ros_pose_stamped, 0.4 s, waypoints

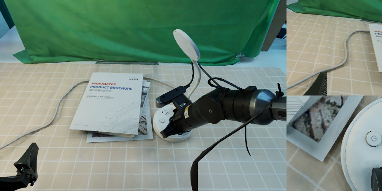R 322 -69 46, 34 25 -91, 60 -80 0, 0. L 180 312 142, 97 8 -24, 11 -99 11, 100. Camera 7 32 514, 69 -2 -72, 1 -100 3
right_pose: {position: {x: 0.3223, y: -0.0692, z: 0.0456}, orientation: {x: -0.927, y: -0.307, z: -0.206, w: 0.068}}
right_gripper: {position: 0.0000}
left_pose: {position: {x: 0.1798, y: 0.3121, z: 0.1420}, orientation: {x: 0.783, y: 0.078, z: 0.617, w: 0.009}}
left_gripper: {position: 0.0998}

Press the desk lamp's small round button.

right_pose: {position: {x: 0.3072, y: -0.0794, z: 0.0212}, orientation: {x: -0.936, y: -0.310, z: -0.159, w: 0.054}}
